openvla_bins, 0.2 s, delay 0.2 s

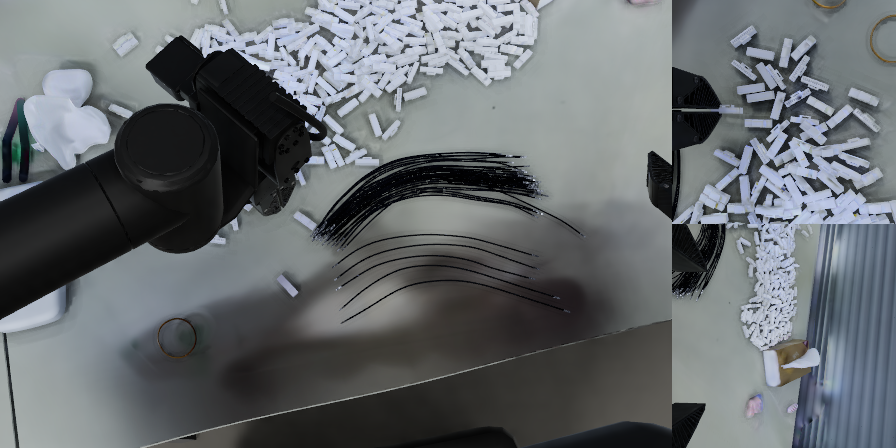R 329 -88 682, -31 -56 77, 92 -38 9, 108. L -71 -29 847, 0 28 96, 68 -71 20, 4. Camera 842, 0 -28 -96

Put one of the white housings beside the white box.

128 128 128 128 128 128 255 93 148 122 128 126 121 0
